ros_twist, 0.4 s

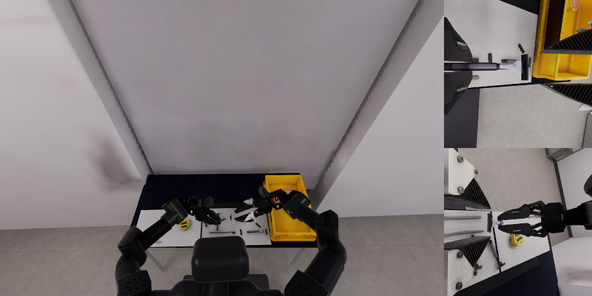R 476 -80 250, -9 84 -53, 98 -2 -19, 49. L 467 26 195, -5 -72 -69, -99 -3 11, 13. Camera -55 -47 1398, 69 4 -73, 2 -100 -4

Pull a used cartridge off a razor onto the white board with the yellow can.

right_twist: {linear: {x: -0.004, y: 0.053, z: -0.033}, angular: {x: -0.04, y: 0.02, z: -0.01}}
right_gripper: {position: 0.059}
left_twist: {linear: {x: 0.000, y: 0.000, z: 0.000}, angular: {x: 0.00, y: 0.00, z: 0.00}}
left_gripper: {position: 0.000}
